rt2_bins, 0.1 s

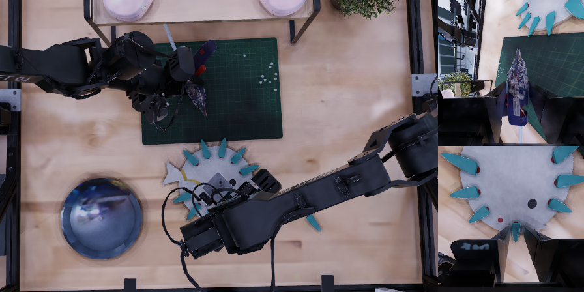R -191 -42 21, 0 0 -100, 69 -73 0, 22. L 49 47 75, -4 -75 -66, -27 64 -72, 33. Camera -115 -5 844, 6 0 -100, -2 -100 0

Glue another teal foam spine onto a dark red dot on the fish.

0 128 128 132 128 128 128 187 128 128 128 128 128 128 255
